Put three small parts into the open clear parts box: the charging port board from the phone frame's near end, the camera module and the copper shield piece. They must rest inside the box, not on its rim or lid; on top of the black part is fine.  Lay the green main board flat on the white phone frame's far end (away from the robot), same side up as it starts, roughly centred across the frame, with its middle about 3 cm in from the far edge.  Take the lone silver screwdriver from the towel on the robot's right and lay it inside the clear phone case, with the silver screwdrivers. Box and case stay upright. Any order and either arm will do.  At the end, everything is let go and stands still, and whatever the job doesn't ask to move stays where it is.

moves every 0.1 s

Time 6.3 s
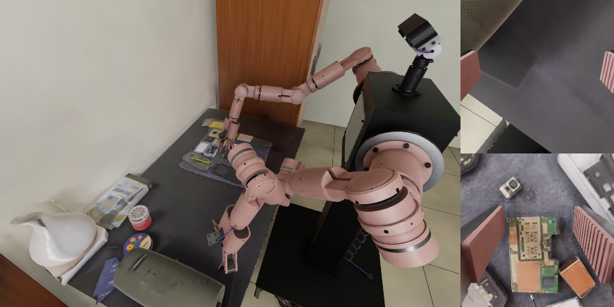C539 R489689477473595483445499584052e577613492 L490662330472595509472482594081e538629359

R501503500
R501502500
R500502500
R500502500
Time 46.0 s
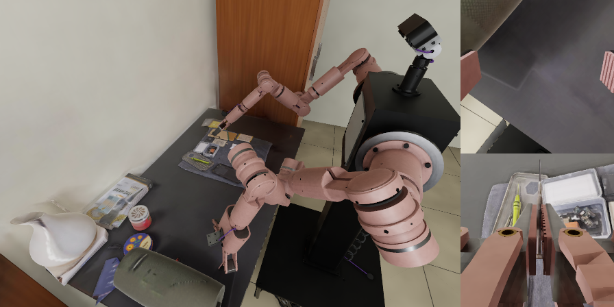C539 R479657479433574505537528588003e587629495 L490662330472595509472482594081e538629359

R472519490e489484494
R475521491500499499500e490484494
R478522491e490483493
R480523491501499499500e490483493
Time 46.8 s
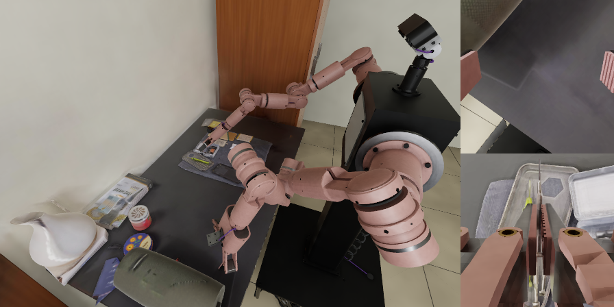C539 R462676472433574506536526589003e580616490 L490662330472595509472482594081e538629359

R495519497501499499500e495487495
R497517497e496489496
R498514498501499500500e497491497
R499511499e498493498
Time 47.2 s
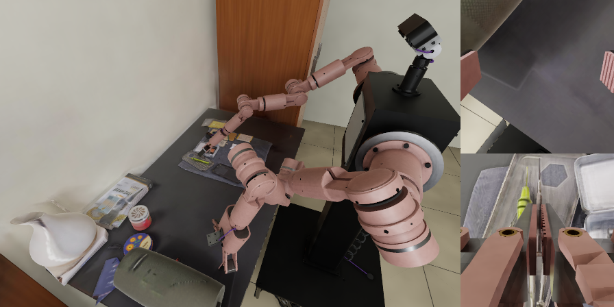C539 R461683471433574506535525590003e578612488 L490662330472595509472482594081e538629359

R500508499e498495498
R500504499e499497499
Re500499499
hold
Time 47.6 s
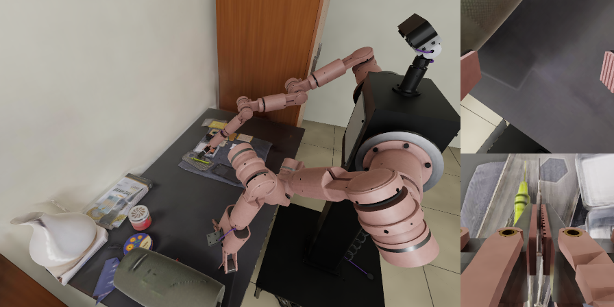C539 R461685471434574506535524590003e578610488 L490662330472595509472482594081e538629359

hold
hold
hold
R500500500501500500509
R500499500501500500509
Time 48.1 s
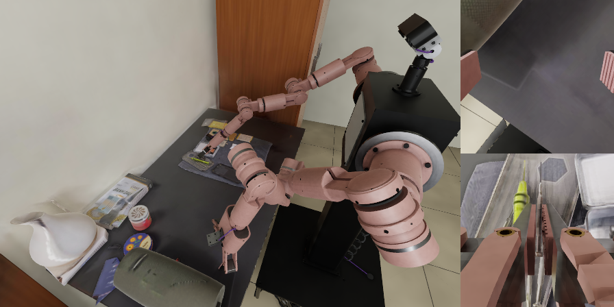C539 R461685471434574506535524591007e578610487 L490662330472595509472482594081e538629359

R500490500500500500507
R500482501
R500487500
R500496500
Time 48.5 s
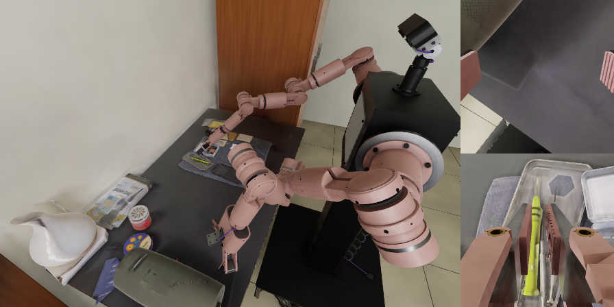C539 R460678470433574506534524591011e578611488 L490662330472595509472482594081e538629359

hold
hold
hold
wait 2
R511482499500500500540
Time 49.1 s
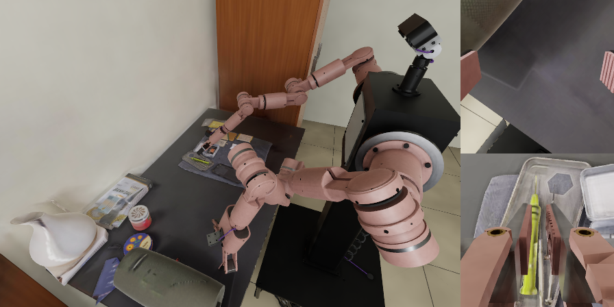C539 R462677470433574506535524591017e578612489 L490662330472595509472482594081e538629359

R522464498500500500540
R514476499500499501540
R503495501500499501539
R500501501500500500527
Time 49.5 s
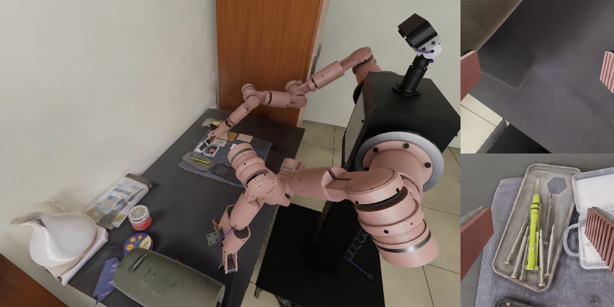C539 R466670470433574506535525591072e581618494 L490662330472595509472482594081e538629359

R500500500500500500514
hold
hold
hold
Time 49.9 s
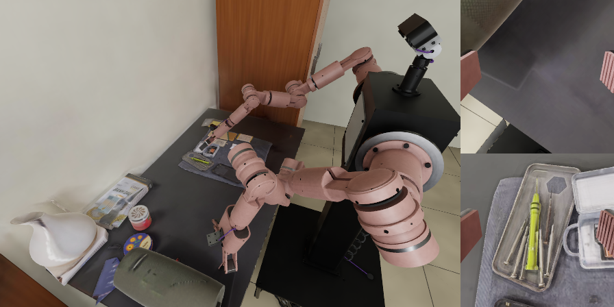C539 R466670470433574506535525591080e581618494 L490662330472595509472482594081e538629359

hold
hold
hold
hold
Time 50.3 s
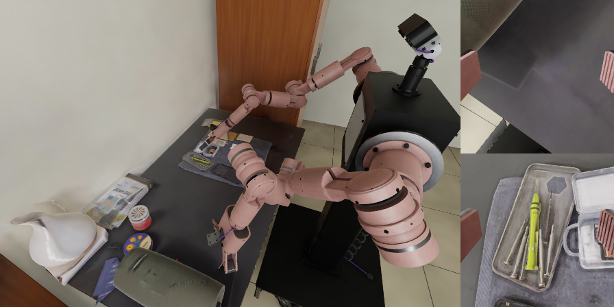C539 R466670470433574506535525591080e581618494 L490662330472595509472482594081e538629359

hold
hold
hold
hold
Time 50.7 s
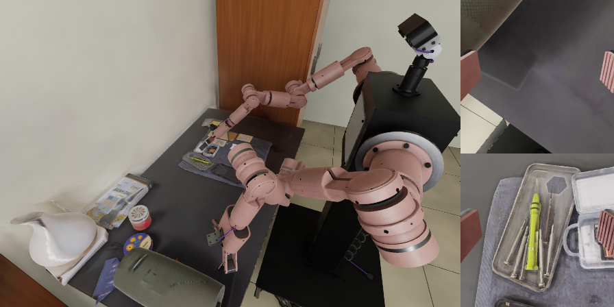C539 R466670470433574506535525591080e581618494 L490662330472595509472482594081e538629359

hold
hold
hold
hold
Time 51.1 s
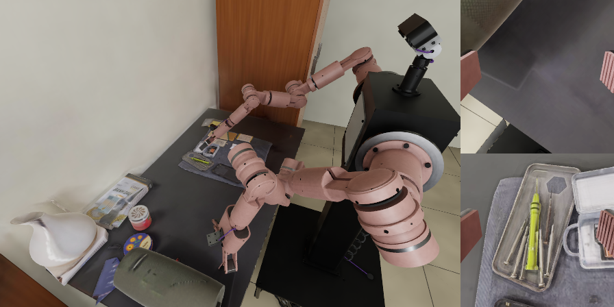C539 R466670470433574506535525591080e581618494 L490662330472595509472482594081e538629359

done
